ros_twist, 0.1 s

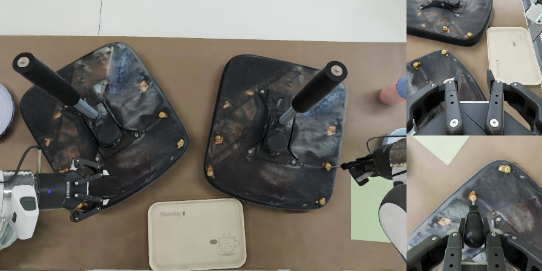R 481 -381 224, -1 -1 -100, -59 81 0, 26. L 422 224 231, 5 -73 -68, -100 -7 0, 45. Camera 450 15 874, 15 -1 -99, 1 -100 1

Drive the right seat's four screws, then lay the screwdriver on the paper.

right_twist: {linear: {x: 0.000, y: 0.000, z: -0.009}, angular: {x: -0.01, y: 0.01, z: 1.56}}
right_gripper: {position: 0.000}
left_twist: {linear: {x: 0.000, y: 0.000, z: 0.000}, angular: {x: 0.00, y: 0.00, z: 0.00}}
left_gripper: {position: 0.045}
